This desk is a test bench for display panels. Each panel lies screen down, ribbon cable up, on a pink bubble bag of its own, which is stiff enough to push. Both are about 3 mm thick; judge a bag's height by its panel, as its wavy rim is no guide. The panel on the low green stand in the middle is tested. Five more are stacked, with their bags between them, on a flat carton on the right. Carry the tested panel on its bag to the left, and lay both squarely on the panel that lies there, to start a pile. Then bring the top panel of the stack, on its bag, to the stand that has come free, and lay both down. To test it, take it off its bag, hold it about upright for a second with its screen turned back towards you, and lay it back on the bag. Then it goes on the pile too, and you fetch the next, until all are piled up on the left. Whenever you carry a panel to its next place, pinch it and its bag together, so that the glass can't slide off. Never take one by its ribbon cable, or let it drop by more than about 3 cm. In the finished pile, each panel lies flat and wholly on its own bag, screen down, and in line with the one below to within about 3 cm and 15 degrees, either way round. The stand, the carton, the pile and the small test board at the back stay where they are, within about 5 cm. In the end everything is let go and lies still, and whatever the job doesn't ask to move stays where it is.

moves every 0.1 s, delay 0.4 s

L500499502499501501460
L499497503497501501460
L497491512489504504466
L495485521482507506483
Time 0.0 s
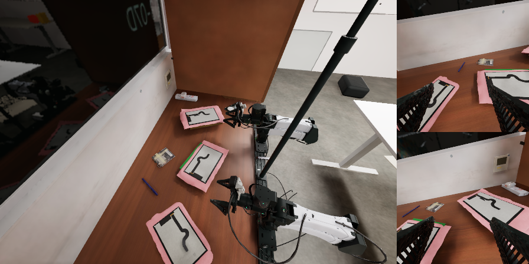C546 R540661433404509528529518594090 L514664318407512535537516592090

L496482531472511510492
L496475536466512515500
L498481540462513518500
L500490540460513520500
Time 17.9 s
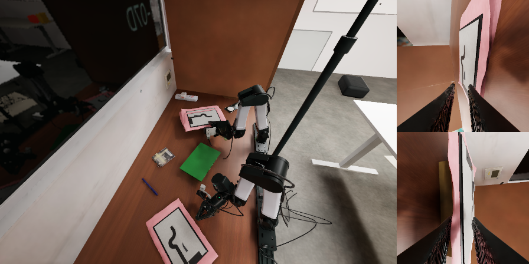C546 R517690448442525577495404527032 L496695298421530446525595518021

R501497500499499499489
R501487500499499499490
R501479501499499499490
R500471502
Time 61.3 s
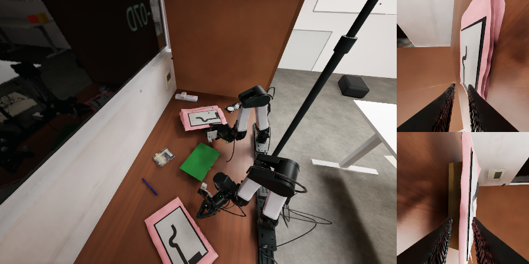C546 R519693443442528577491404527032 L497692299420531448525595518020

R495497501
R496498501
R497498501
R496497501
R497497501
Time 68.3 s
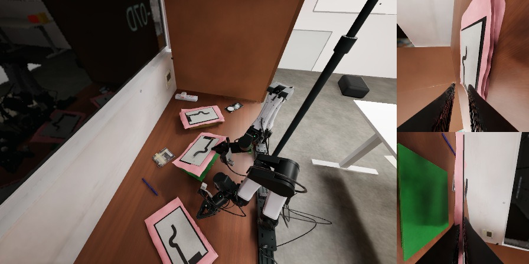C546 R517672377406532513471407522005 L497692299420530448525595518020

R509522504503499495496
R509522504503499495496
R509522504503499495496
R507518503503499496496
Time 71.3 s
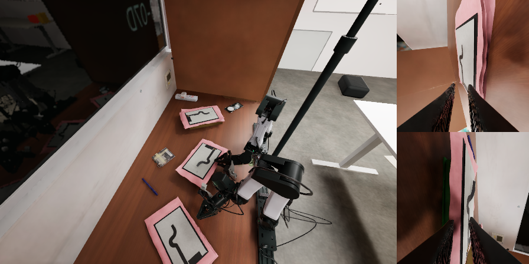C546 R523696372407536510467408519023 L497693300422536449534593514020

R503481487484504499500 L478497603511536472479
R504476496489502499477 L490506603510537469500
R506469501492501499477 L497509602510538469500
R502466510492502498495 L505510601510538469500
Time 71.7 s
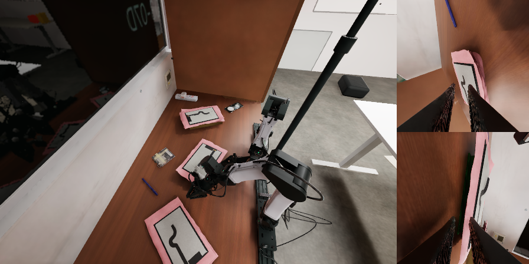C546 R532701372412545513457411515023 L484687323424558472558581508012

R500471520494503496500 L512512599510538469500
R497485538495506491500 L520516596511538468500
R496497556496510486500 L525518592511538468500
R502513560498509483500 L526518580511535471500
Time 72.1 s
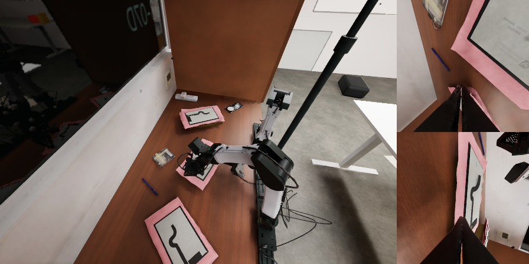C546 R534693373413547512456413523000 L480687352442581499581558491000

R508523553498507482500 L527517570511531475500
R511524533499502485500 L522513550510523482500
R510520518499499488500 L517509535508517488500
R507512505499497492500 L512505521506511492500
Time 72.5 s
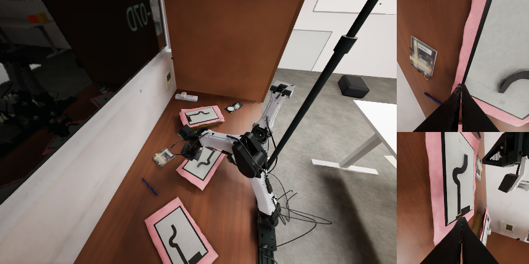C546 R533687387418554520453418533000 L484691378475595517589530465000

R506508502500497495500 L509504515504508494500
R505505501500497496500 L508505511503506495500
R505504502501498497500 L507507509502505496500
R504503502501498497500 L508508508502505496500
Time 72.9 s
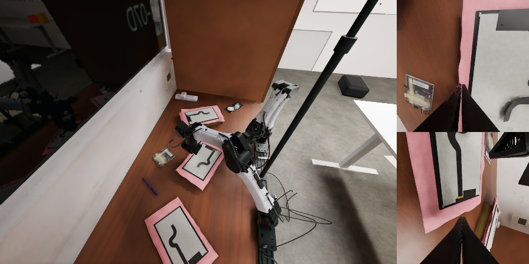C546 R534692399427564524447424538000 L488694391495596527584519450000

R504503502501499497500 L508508508502505496500
R503503502501499497500 L507507506501504496500
R502502501 L504503505501503498500
L501499504
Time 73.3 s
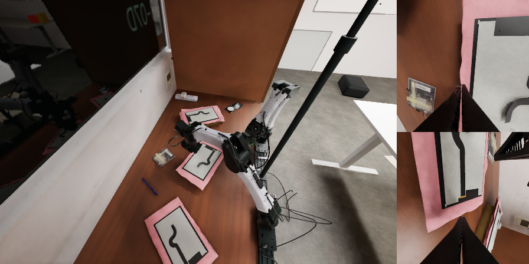C546 R534693399427565523445425538000 L488693392496596528584519448000

L500498502
hold
hold
hold
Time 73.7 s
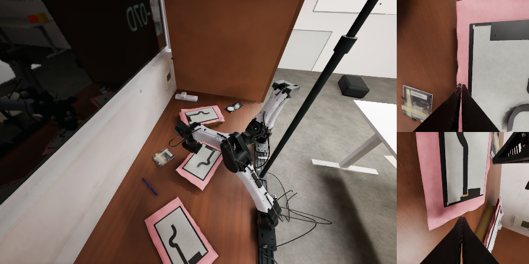C546 R535693399429566522443426537000 L490696394501596529582516445000

R499502501 L500501499
R499503501 L499503499
R497510502 L499509499
R495516502 L498515499
R496519504 L499517499499499500500
R498519504 L501519496498499498500
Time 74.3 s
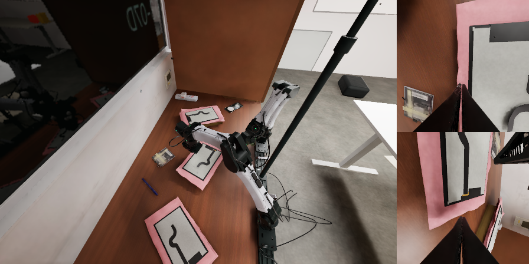C546 R535694399429567523443427536000 L490695394501595530582516445000

R499512502 L503518494497499498500
R500508500 L503515495497499498500
R500505500 L504513494498499498500
R499503499 L505512493
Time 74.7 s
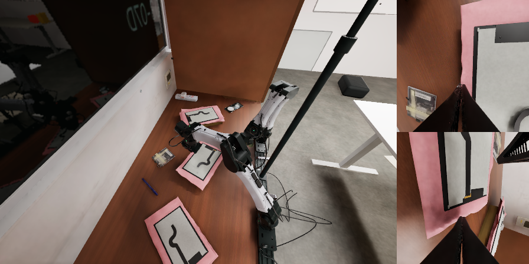C546 R534697400428566523444426538000 L489696395499595532581519445000

R500503499 L511512489
R500503499 L515508487
R500502499 L521503483
L527503479497499498500
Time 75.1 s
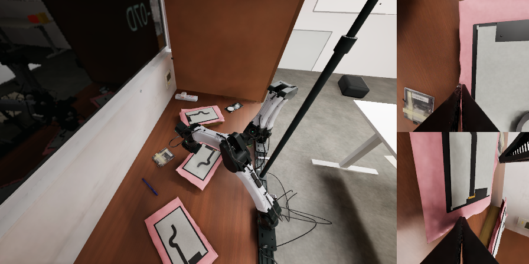C546 R534699401429566523443426537000 L489698395500595531582518445000

L529503478497499498500
L529503479497499498500
L523503482496498497500
L518503485496498497500
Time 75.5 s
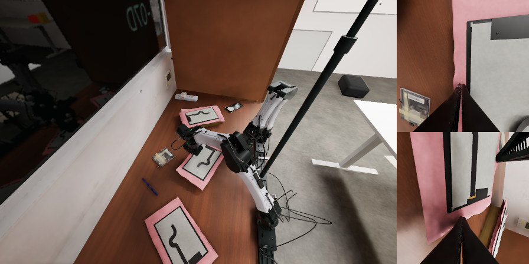C546 R534699401429567523443427537000 L492699393499594533581520445000

L512502489497498498500
L511502489497498498500
L510502490497498498500
L509502490497498498500
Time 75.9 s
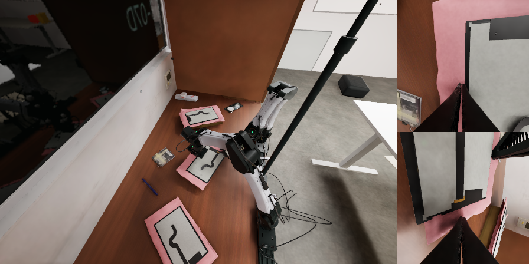C546 R533700401429566523443426537000 L497699390499595532581520445000

L509502491498498499500
L509502490498498499500
L507502492498498499500
L504502495
L502502497
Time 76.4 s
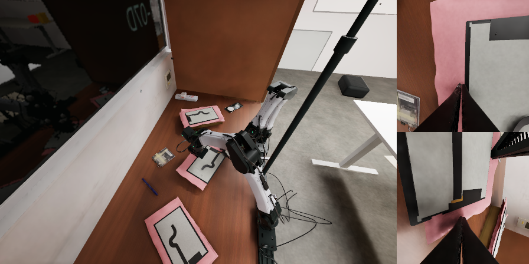C546 R533700401429566523443426537000 L498699389500595532581519445000

L501502498
L500502498
L500501498
hold
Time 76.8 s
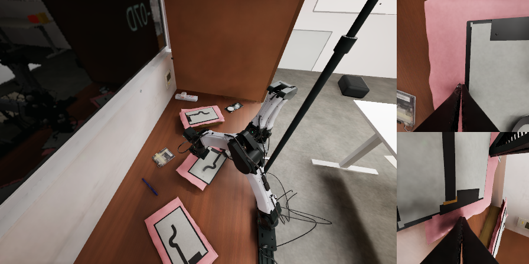C546 R533700401429566523443426537000 L500699388500595531582518446000

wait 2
R500497501 L495501502
R500493500 L491501505
R501485502 L484501510
R501476503 L476501516
R501476510498500504500 L472498520
R498475516497501508500 L471495521503500503500
R495477535501505509500 L479485515504500504500
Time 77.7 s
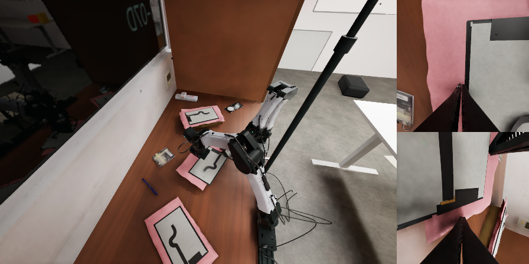C546 R534699401430567524442427536000 L501699387501596529582516446000

R495481551506508508500 L485474510505500506500
R485478560510511510540 L497464500508500512500
R476474562513512512540 L505454494512499519500
R475476566516514511522 L517449484515498525500
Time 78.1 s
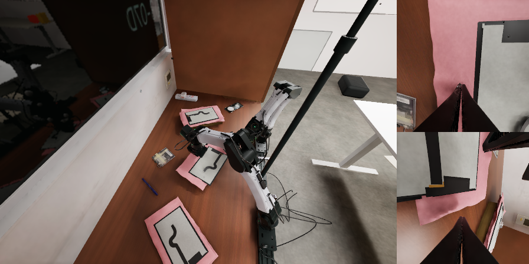C546 R536695405430567523443427538000 L498699389503596526583512445000

R479482568517514509500 L524450482516497528500
R487487571517515507500 L530464476514497528500
R492490572516515506500 L530476474513495528500
R499495563514513504500 L529487471512494527500
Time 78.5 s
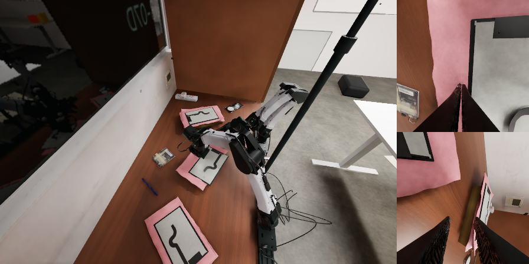C546 R529687427426553541464417543039 L500695386494595531581523447000

R502497553512510502500 L527491471512493527500
R502497533508506501500 L526497471512493528534
R500496519506502500500 L526502471512492528534
R497491508504500501500 L523509470511492526519
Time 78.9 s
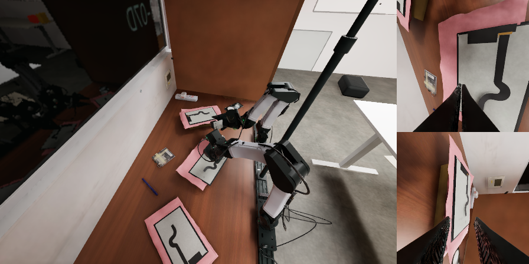C546 R523681452431534564486407535040 L513686378466582547569555454000

R496490504503500502500 L520513470510491524500
R496489503503500503500 L510510477506491518500
R496489503502500503500 L503509482502491513500
R496490503502500503500 L495500492501492508500
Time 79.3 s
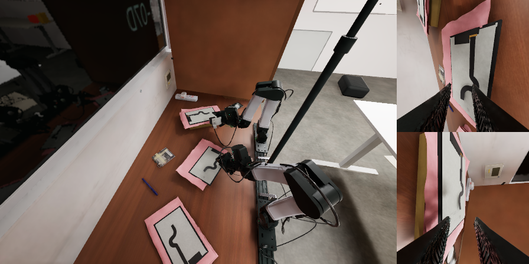C546 R525683463437530572489405530040 L527689368445560558550580465033

R496490503502500503500 L493495499501495505500
R497490503502500503500 L493491504503496504500
R497491502502500503500 L494492506503498503500
R497492501 L495492506503498502500
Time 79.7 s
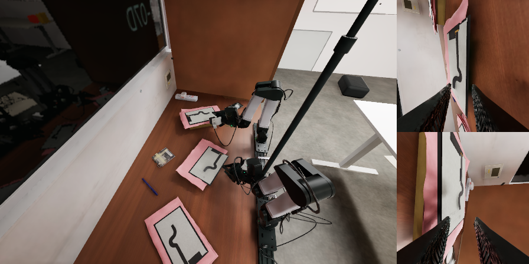C546 R525683463437529571488405529040 L534694361433545559536589473033

R497494501 L495492507503499502500
R498495501 L496492507503499502500
R499496500 L496493507
R500497500 L497494506
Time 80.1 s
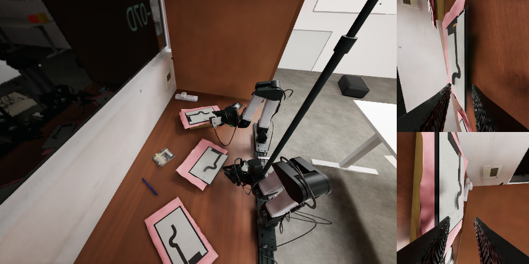C546 R525682464436528572489404528040 L533694359430544557535590473033

L498494506
L498496504
L499498502
hold
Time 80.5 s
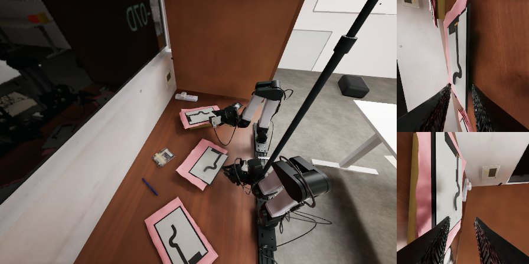C546 R524681464436527572490404527040 L532694360429542557534591474033

hold
hold
L500503501
L499507501
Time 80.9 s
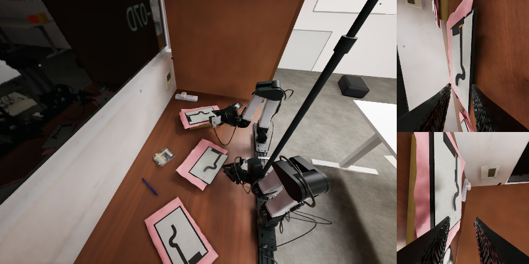C546 R524681464436526572491404527040 L532693361429541557533591476033

L499516501499499499500
L499524501
L497522501498498499500
L495516501
L492507503
L489503505
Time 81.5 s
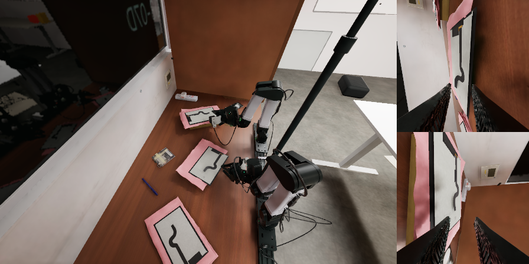C546 R524681464436526572491404527040 L532695362429540558533592477033

L491502504
L495502503
L500503501
L501504500
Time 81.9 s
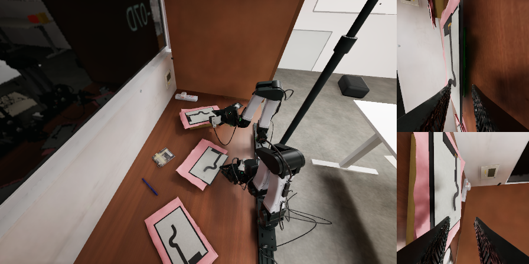C546 R524680464436526572491404527040 L529699363428540556533591477033

L502503499
L502503499
L501503499499502499466
L501502499499501499466
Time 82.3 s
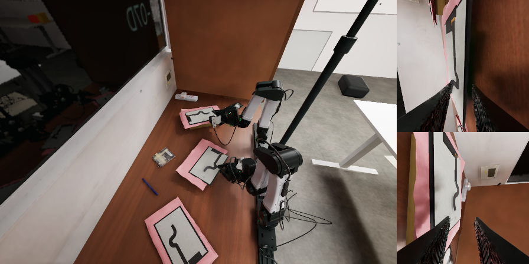C546 R524680464436526572491404527040 L527699365427540555533592478033

L501500499499501499490
L501498498499501499493
L500488499499501499493
L500480500499501499493
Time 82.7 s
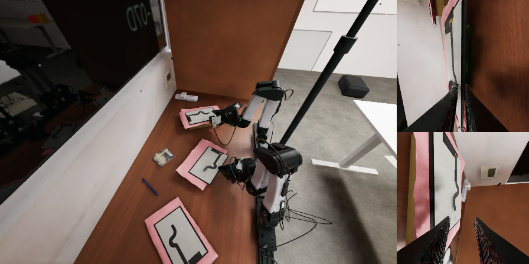C546 R524680464436526572491404527040 L527699365427540556533592477008

L497470502
L494464505
L493459507503500501493
L493457508503500501494
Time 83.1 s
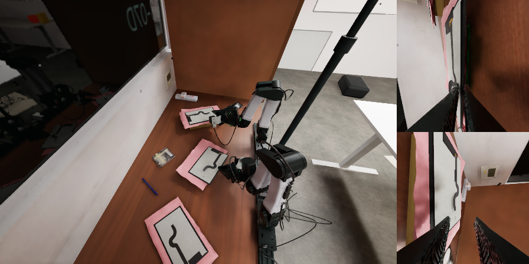C546 R524680464436526572491404527040 L527698365428542555534591475007

L494452509500500496495
L494449509497500491496
L493448510496500486496
L491452513496500483496
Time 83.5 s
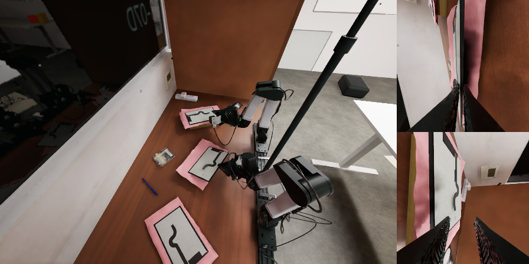C546 R524680464436526572491404527040 L526689364429546554537589473005

L490458515496500481497
L489462518496500481497
L487464522496499481497
L485465523496499481497
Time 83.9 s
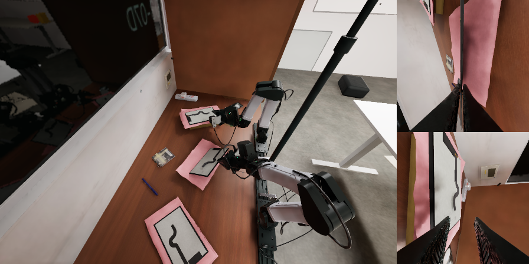C546 R524680464436526572491404527040 L525679364435559547546580463004

L483468524496499481497
L483471523495499481497
L482475523494499480497
L482479524494500480497
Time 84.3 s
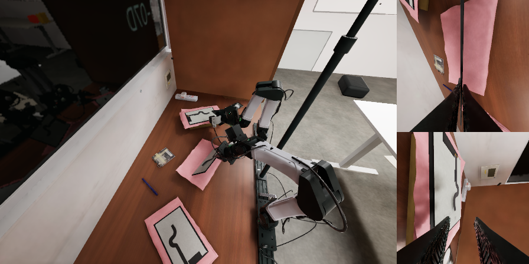C546 R524680464436526572491404527040 L521669366454583532566556450003

L481483524494500482497
L482486523495501483497
L487490519497501488497
L490492516500502492497
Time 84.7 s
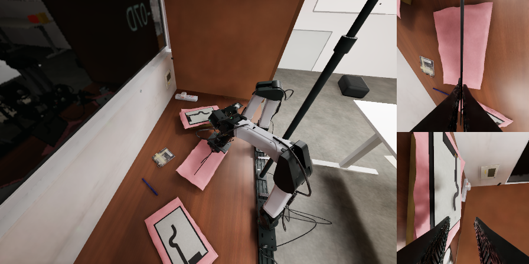C546 R524680464436526572491404527040 L516663370477596517579529446003

L496493510502502496497
L499494507503502499497
L500494504
L501495503
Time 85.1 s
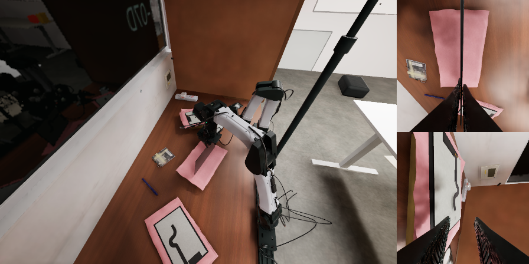C546 R524680464436526572491404527040 L510660375496600506584507446003

L500495503
L501496502
L501496502
L501497501
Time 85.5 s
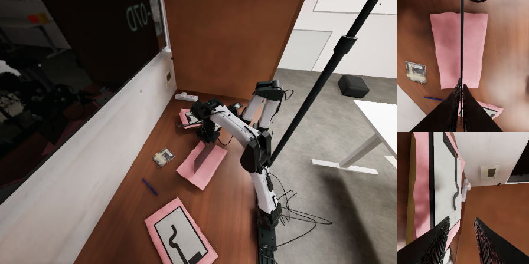C546 R524680464436526572491404527040 L510660376498600507583505445003

L500498501
hold
hold
hold
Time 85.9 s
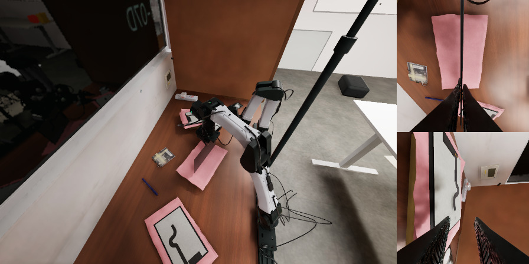C546 R524680464436526572491404527040 L509659377498600508583506444003

L501500499501499501497
L502500499502499503497
L506502495505499508497
L510499491509499514497
L513493485512498519497
L516492484513497523497
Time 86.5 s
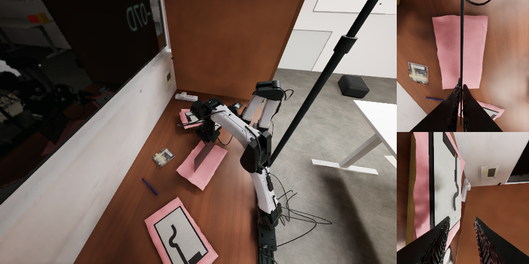C546 R524680464436526572491404527040 L509659377498600509583507444003

L516498484513497523497
L515507483511496523497
L511513483510495523497
L509515483510494523497
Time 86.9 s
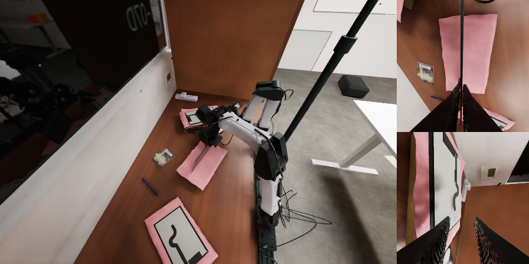C546 R524680464436526572491404527040 L511662377484596521580525446003

L507516483511494523497
L505517484511493524497
L503519485511493524497
L502522485511493524497
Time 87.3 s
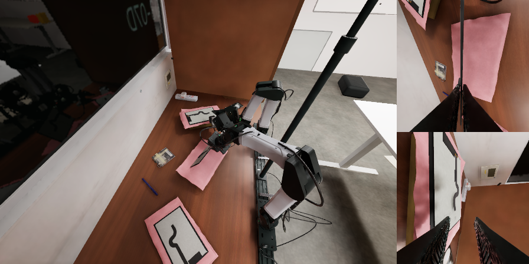C546 R524680464436526572491404527040 L516665375461584538570553453003

L500524484509493523497
L499525484507493522497
L498524485503494516497
L498528485498494510497
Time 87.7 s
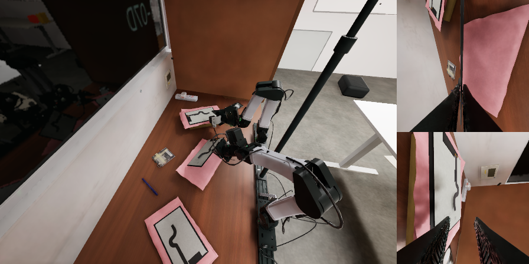C546 R524680464436526572491404527040 L518671375442563551555577467003

L499524485495495505497
L499516489497496503497
L499508491499496503497
L500506492500497503497
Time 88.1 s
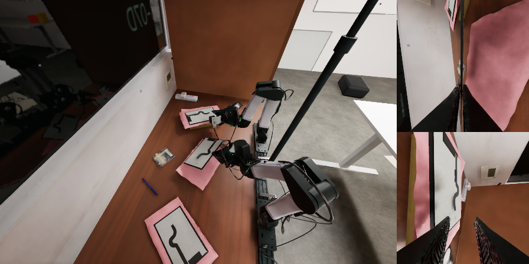C546 R524681464436526572491404527040 L518677374429543557538590479003

L500505491499497502497
L501504492499497502497
L500503492500497502497
L500503492500497501497
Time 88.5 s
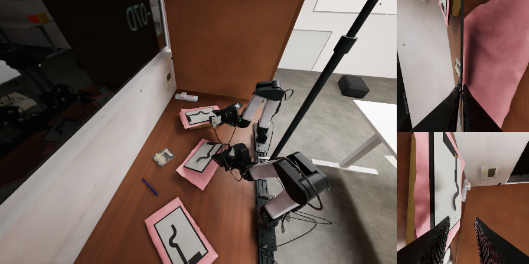C546 R524681464436526572491404527040 L517682373428543555536590477003

L500503492499497501497
L500502494499497501497
L500503496500498501517
L500505498501498501517
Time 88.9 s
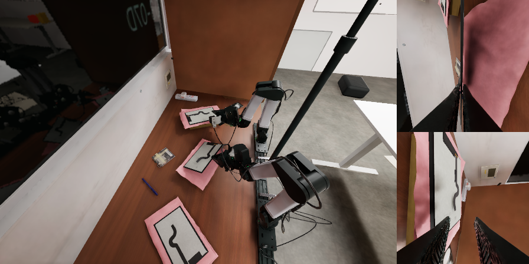C546 R524681464436526572491404527040 L517683373428542555536591477003

L501511498500499500512
L504518496
L506525494497500498500
L508529493498500498500
